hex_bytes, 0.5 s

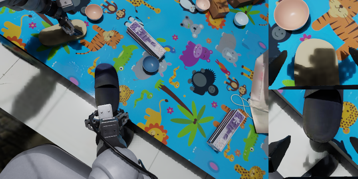R -7 622 39, -5 89 45, 98 -3 18, 99. L -141 653 412, 46 87 20, 39 0 -92, 100. Camera 931, 15 97 20, 99 -16 0

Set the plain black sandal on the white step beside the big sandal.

7597E88C780B70E8A600C800800800800800800000
